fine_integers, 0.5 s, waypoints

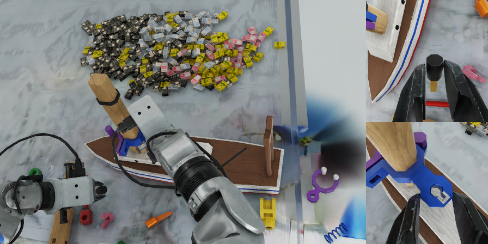R 366 42 103, 54 46 -70, 65 -76 0, 30. L 262 153 74, 44 -47 -77, -90 -15 -42, 16. Camera 0 -198 717, 53 25 -81, 14 -97 -21
36615,4227,10272,-25136,-9187,-10436,2999,26239,15298,7355,21113,-20188,10554,1564

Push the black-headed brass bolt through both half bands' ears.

36607,4225,10266,-25125,-9191,-10423,0,26739,16619,7683,23195,-14446,11468,0
